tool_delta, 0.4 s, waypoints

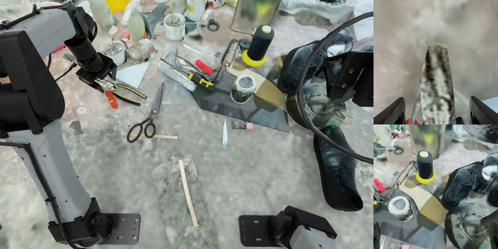R 284 239 214, 3 52 85, 100 -2 -2, 98. L -285 532 391, 1 100 0, 53 -1 85, 58. Camera 551, -1 92 40, 100 1 0

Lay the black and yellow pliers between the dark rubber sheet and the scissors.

R500500500 L500498524506496498501
